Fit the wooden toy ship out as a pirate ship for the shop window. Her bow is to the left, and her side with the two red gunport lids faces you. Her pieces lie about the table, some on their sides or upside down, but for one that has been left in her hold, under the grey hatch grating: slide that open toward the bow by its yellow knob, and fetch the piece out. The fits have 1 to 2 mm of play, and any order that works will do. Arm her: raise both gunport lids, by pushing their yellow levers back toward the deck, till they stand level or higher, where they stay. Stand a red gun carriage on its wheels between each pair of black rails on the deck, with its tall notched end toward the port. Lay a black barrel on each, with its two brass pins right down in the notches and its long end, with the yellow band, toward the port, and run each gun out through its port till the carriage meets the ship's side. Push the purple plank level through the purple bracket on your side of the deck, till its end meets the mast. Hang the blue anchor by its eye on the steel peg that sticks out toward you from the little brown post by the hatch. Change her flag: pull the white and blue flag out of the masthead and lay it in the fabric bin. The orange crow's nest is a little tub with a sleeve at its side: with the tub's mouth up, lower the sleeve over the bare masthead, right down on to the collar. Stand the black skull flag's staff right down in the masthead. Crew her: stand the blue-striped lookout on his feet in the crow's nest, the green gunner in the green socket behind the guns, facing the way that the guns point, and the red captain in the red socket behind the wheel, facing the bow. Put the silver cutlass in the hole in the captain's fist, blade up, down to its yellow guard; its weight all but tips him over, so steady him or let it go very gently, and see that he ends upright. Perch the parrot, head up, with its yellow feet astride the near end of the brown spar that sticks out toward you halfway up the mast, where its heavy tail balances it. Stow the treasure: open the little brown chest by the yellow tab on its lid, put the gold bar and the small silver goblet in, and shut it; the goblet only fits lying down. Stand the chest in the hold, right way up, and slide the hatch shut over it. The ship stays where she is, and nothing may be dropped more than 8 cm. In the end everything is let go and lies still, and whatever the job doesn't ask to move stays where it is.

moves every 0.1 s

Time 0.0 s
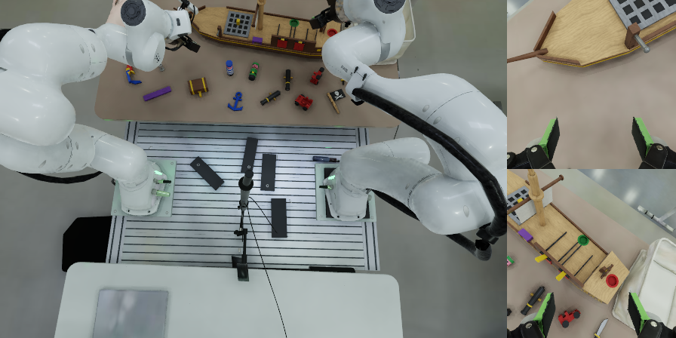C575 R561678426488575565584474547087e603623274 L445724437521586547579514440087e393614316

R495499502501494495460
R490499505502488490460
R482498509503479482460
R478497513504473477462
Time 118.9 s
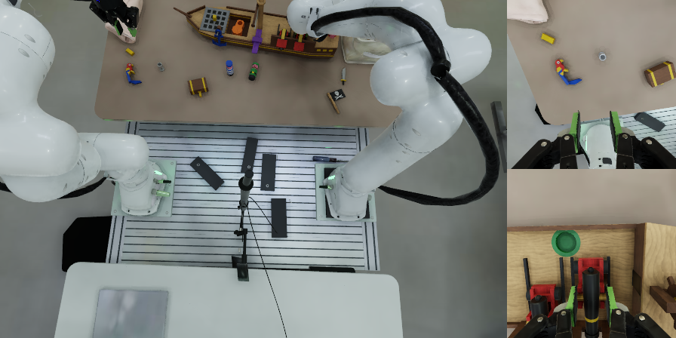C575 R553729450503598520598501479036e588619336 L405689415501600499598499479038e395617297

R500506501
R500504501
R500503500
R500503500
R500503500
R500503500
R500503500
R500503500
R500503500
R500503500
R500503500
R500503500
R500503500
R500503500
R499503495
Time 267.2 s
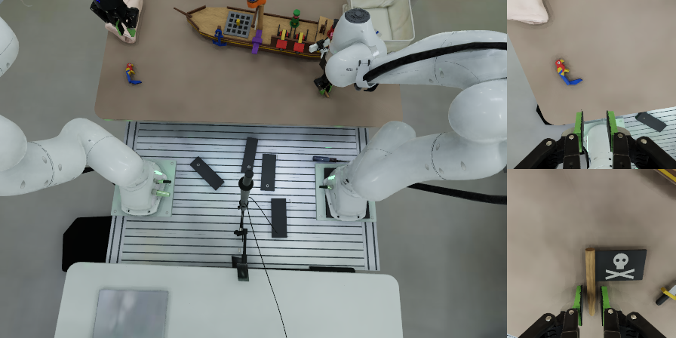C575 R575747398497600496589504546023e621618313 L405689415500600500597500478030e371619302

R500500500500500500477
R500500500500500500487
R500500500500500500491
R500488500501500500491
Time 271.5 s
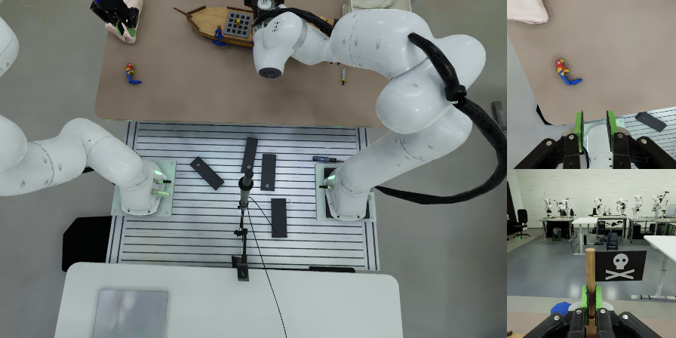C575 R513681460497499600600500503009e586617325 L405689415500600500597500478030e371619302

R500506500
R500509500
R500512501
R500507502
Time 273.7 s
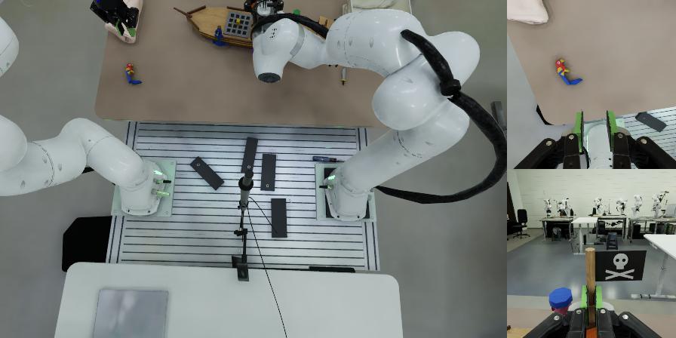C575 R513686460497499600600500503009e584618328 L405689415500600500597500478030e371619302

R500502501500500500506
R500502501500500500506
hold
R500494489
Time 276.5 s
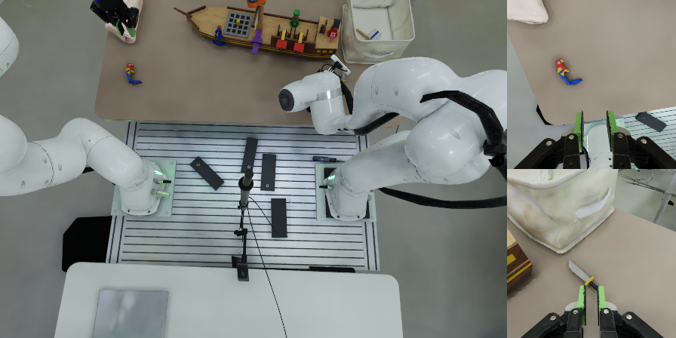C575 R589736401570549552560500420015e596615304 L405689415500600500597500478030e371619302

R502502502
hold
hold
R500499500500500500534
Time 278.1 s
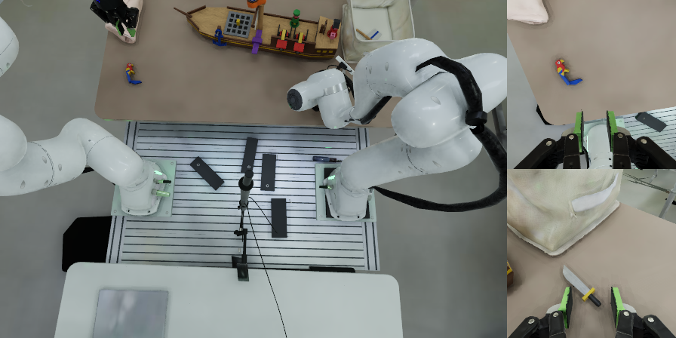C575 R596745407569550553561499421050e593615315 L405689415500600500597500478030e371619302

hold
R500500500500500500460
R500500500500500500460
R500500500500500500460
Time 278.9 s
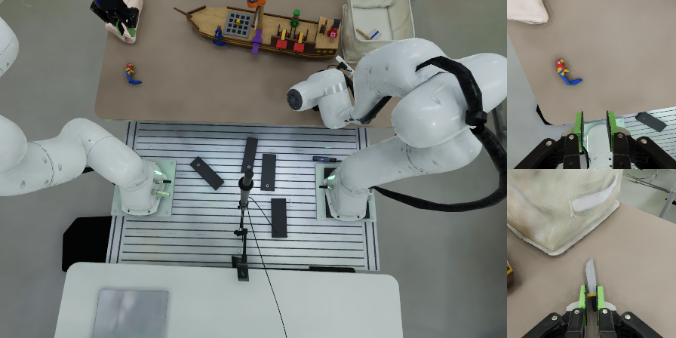C575 R596744407569550553561499421013e593615314 L405689415500600500597500478030e371619302

R498478500500500500487
R485477494500500500487
R472486486500499500490
R451495479500498499490
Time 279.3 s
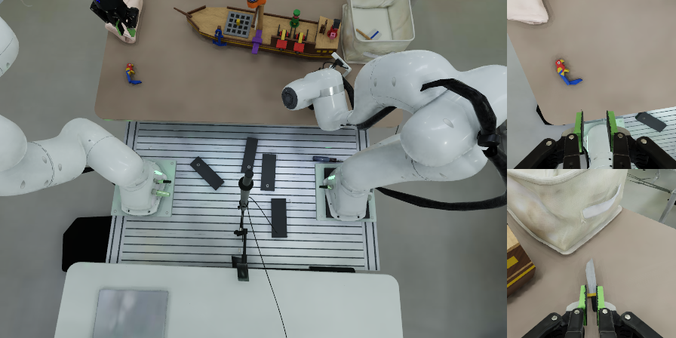C575 R587737404567550555563500422013e594615308 L405689415500600500597500478030e371619302

R440495478500498500490
R434496476500498499490
R436496477500499499490
R443496479500499499490
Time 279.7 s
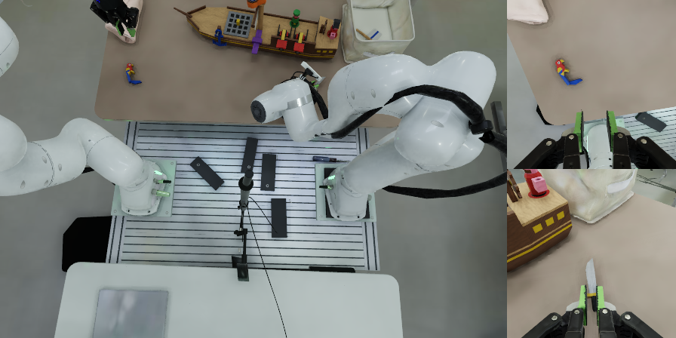C575 R564736397565549557566500425013e589615311 L405689415500600500597500478030e371619302

R448496481500499499490
R465503486
R475510489501500500490
R490516495
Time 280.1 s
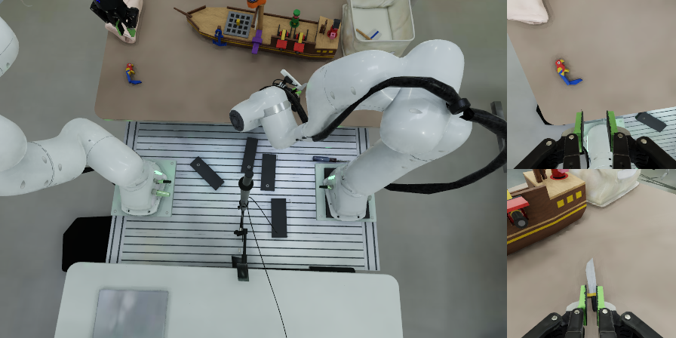C575 R547737391565549558567500426013e581617318 L405689415500600500597500478030e371619302

R497516498
R501509500
R500503500
hold
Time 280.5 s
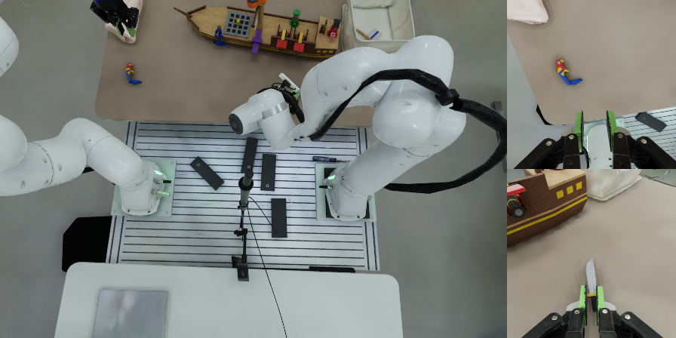C575 R546742391565549559567501426013e578618322 L405689415500600500597500478030e371619302

hold
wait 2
R498493499499498499490
R496486500
R489485502500493499490
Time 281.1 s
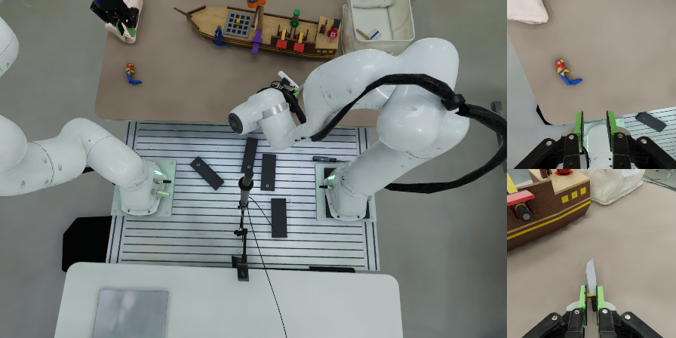C575 R545738391563548561570499428013e579617320 L405689415500600500597500478030e371619302

R483489504500488499490
R484501504500489499490
R490506504500493499490
R495514503500497499490
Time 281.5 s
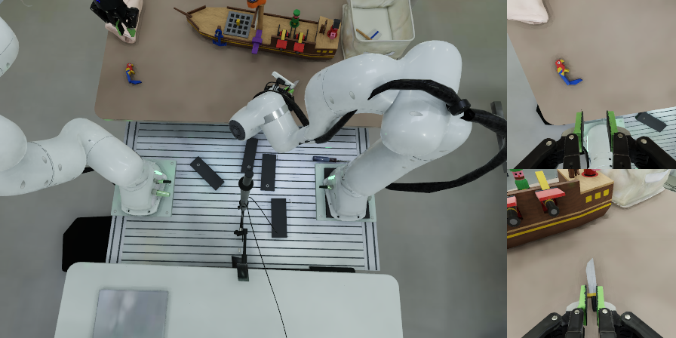C575 R540738392556548568578498438013e580617318 L405689415500600500597500478030e371619302

R497518502
R499512501
R499504502
R499499501
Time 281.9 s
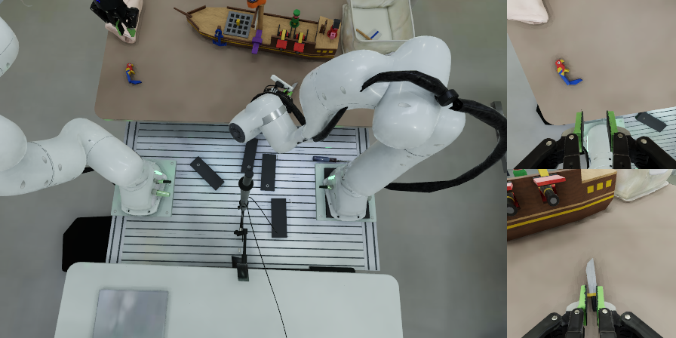C575 R539742392556547568578498438013e577618321 L405689415500600500597500478030e371619302

hold
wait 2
R500503500499499501490
R500506500498499502490
R500507500
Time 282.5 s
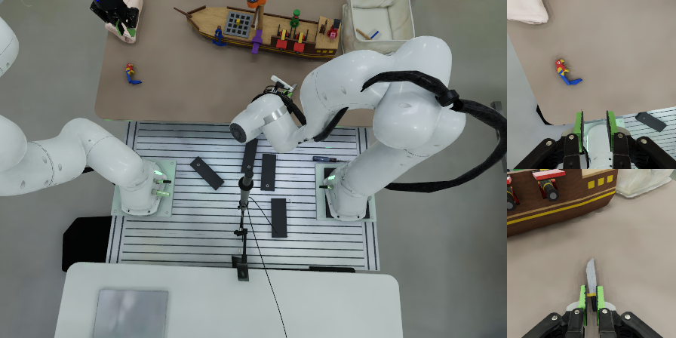C575 R539743392554549568579498438013e577618321 L405689415500600500597500478030e371619302

R501506501
R500504501
R499502501
hold
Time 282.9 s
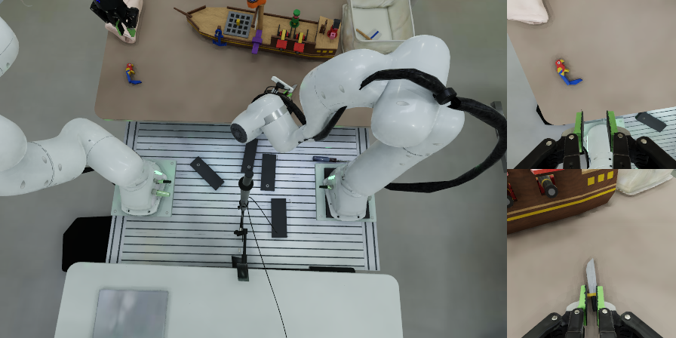C575 R539744392554549568579498438013e577618322 L405689415500600500597500478030e371619302

hold
hold
hold
R500500500500500500516 L513503498500501500508
R500500500500500500516 L526507496501501499508
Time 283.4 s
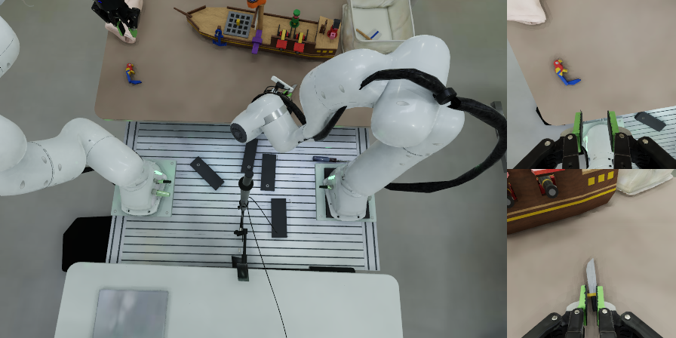C575 R539744392554550568579498438017e577618322 L408690414501600500597499477036e371618302

R500500500500500500516 L549514494502503499505
R500500500500500500507 L560519492502504499500
R495491494 L568521491502504499500
R490483487 L567521493502504499500
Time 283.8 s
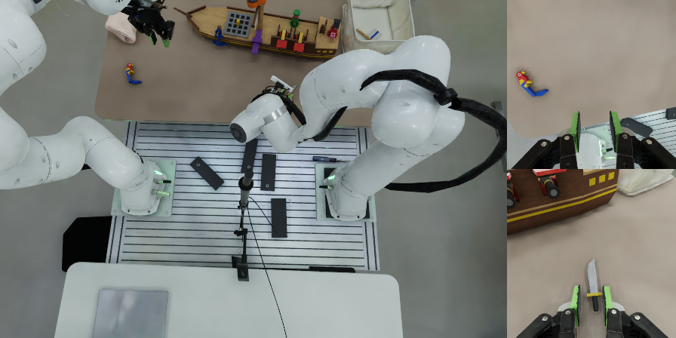C575 R538744392554550568579498439029e577618322 L430696411502600502596499472038e373617305

R492475483498500500500 L566520493502504499500
R498475484497500500500 L567520492502505499500
R521475495491498502500 L568520492502505499500
R539475500486496503500 L567519492502504499500
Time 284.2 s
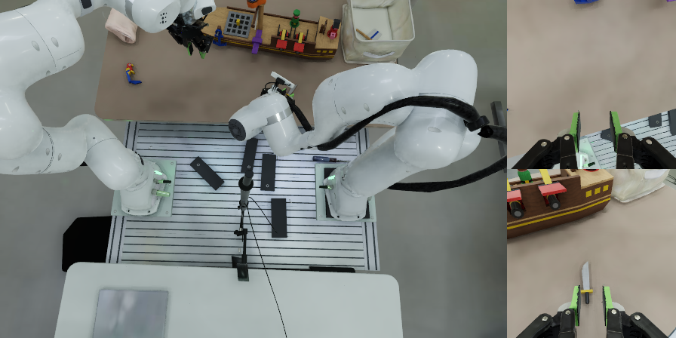C575 R538734387553553566580495440029e585616311 L458704407504600505593498464038e381615313

R557470505483494505500 L567519493502504499500
R559467504482493505500 L567519493502504499500
R558468504481493506500 L567519493502504499500
R557468504480492507500 L567519492502504499500
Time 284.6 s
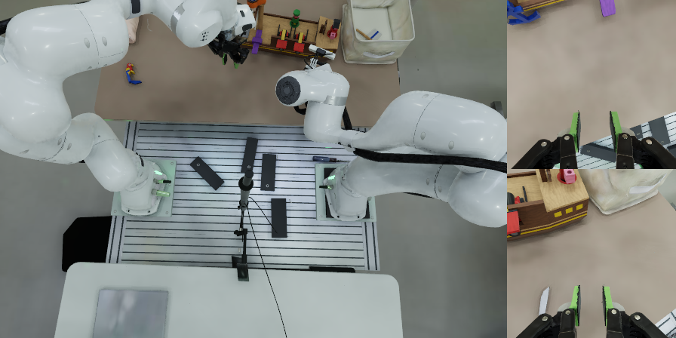C575 R565718390542574552586486451029e618622282 L489713402506599509590498457038e397614324

R557468504481491507500 L568519492502505499500
R558467503481491507500 L567520493502505500500
R557467504482491507500 L567519494503504500500
R557467505482491507500 L568519493503504500500
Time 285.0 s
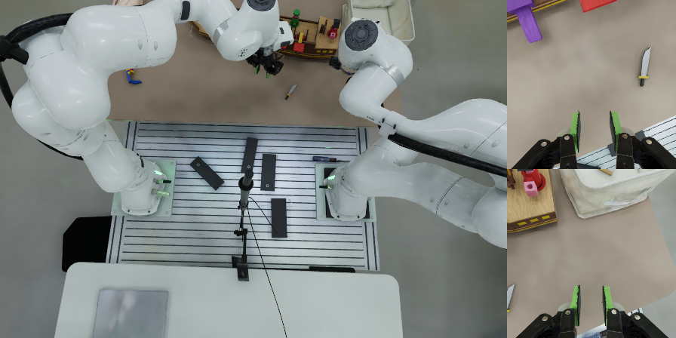C575 R590704392527590535593484467029e636635270 L517721398508599512587499451038e415618333

R556466506483491508500 L564518493502504499500
R556466505483490509500e505502502 L561518495502504500500
R556465506484490509500e501495509 L544521498502503500500
R556466505484490509500 L531525499
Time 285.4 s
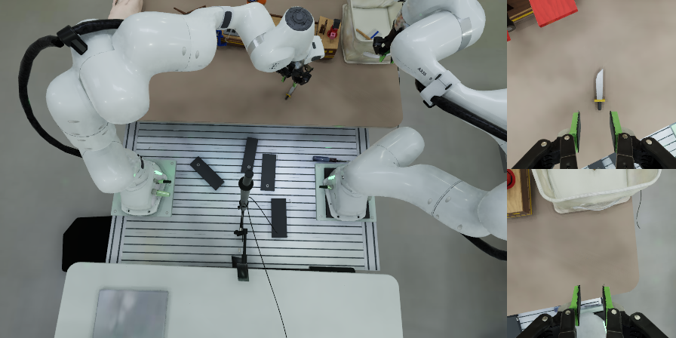C575 R614690394512598516598491484029e639637271 L539730395509599514584500446038e431625339

R547470505486491508500 L512524502
R539473505488492508500 L505520504e507507511
R525481504492495506500 L501511502e501503508
R518488503495497504500 L500504502
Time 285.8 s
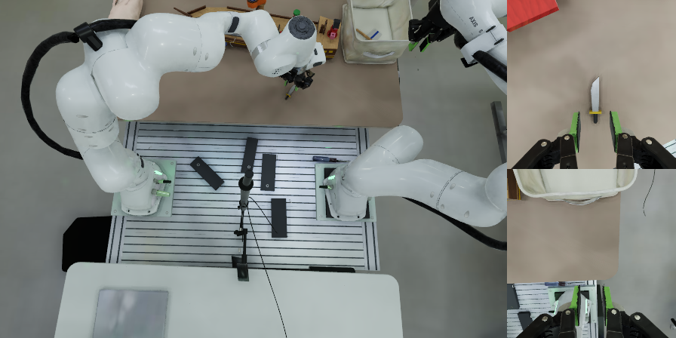C575 R629681396502600503600499493029e640633279 L541736395509599514584500446038e434628342

R506495501498498502500e495495505
Re495497501
hold
hold
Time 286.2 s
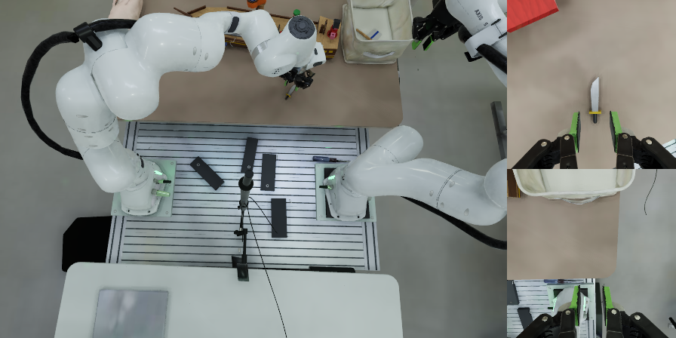C575 R630680396500600501600500495029e639632280 L541736395509599514584500446038e434628342

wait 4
L501510500500501500500
L501518501
L502523502
L502520503
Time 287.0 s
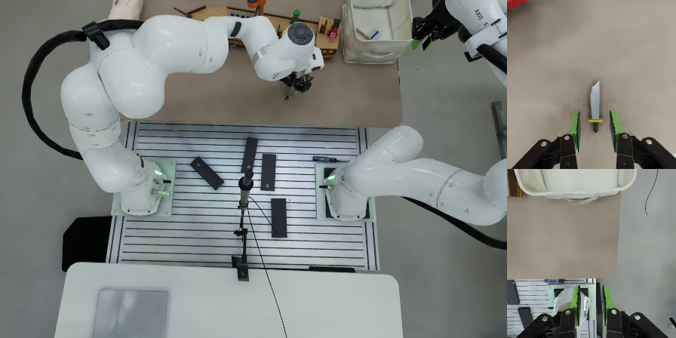C575 R630680396500600501600500495029e639632280 L541743396509599513584500445038e436630344

L502515503
L502514502
L501511502
L501507502
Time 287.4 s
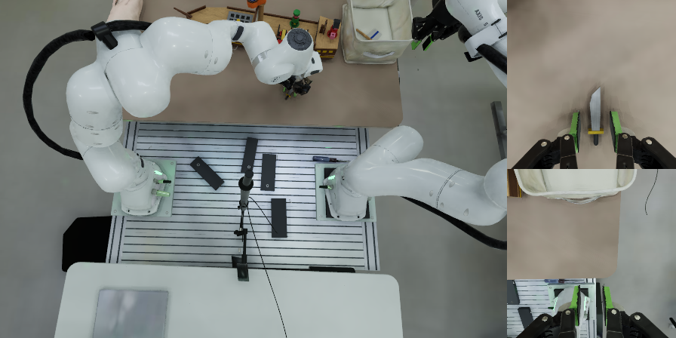C575 R630680396500600501600500495029e639632280 L542748396509599513584500445038e438632345

L500502501
hold
hold
hold
L501500501500501499462
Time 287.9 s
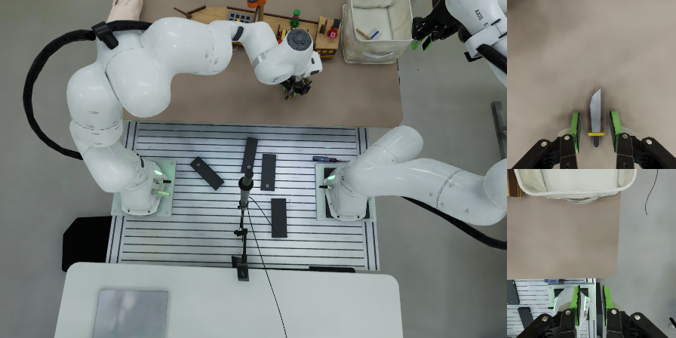C575 R630680396500600501600500495029e639632280 L542749396509599514584499445037e438632345

L500500500500501500462
L500500500500500500465
L500500500499500500475
L500500500499500500484
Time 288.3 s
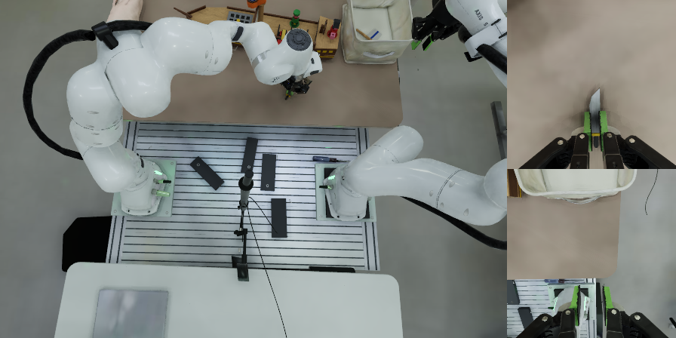C575 R630680396500600501600500495029e639632280 L542749396510599514584499445011e438632345

L500500500500500500489
L500489500500500500489
L501478501501500500489
L504473506505498499490
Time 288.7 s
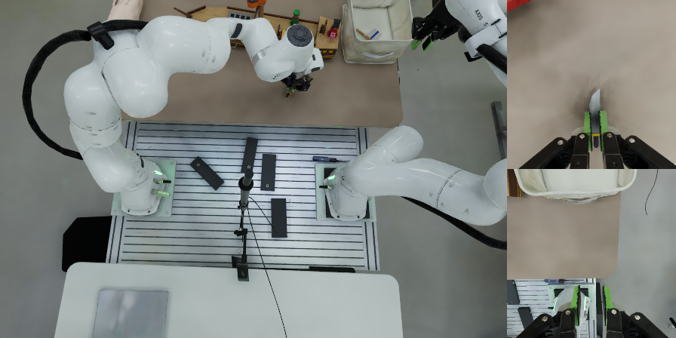C575 R630680396500600501600500495029e639632280 L542745397510599514584499445011e437631344

L508478509510497498490
L514484516518496496490
L519482521523494494490
L520478524525493493490
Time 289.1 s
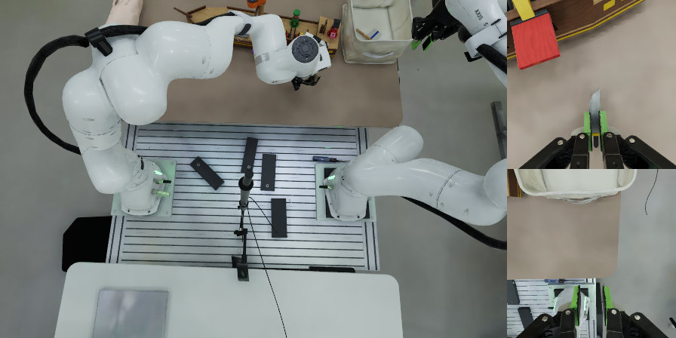C575 R630680396500600501600500495029e639632280 L549735404515590541588507452011e438630339

L519478524525494493490
L521478526525494493490
L522480525525494492490
L523478525525495491490
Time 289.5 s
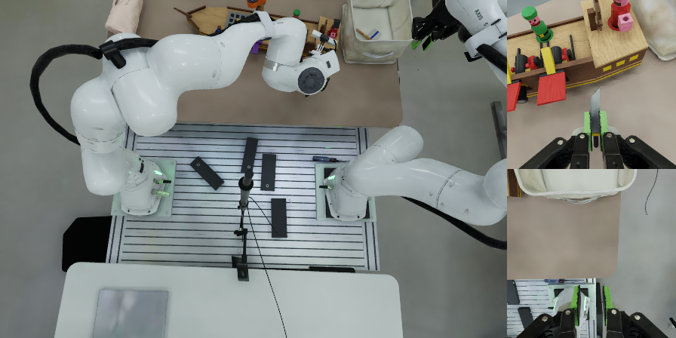C575 R630680396500600501600500495029e639632280 L558725414519568570592512463011e444633334

L521477524525495491490
L521477525524496490490
L522478524524496490490
L522479524524497490490
